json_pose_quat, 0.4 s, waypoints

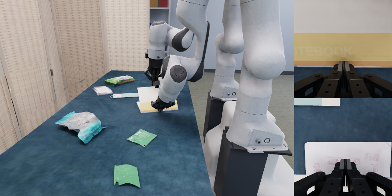R 417 -70 121, 7 -12 -99, -94 -35 -2, 1. L 368 54 23, 25 -60 -76, -93 -36 -1, 1. Camera 296 1005 469, 14 -92 -38, -99 -15 0
{"right": {"position": [0.417, -0.070, 0.121], "rotation": [0.030, 0.819, -0.570, 0.061], "gripper": 0.001}, "left": {"position": [0.368, 0.054, 0.023], "rotation": [0.190, 0.773, -0.531, 0.290], "gripper": 0.001}}

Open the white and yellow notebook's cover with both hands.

{"right": {"position": [0.395, -0.050, 0.129], "rotation": [0.019, 0.823, -0.568, 0.025], "gripper": 0.000}, "left": {"position": [0.368, 0.048, 0.023], "rotation": [0.192, 0.772, -0.532, 0.290], "gripper": 0.000}}
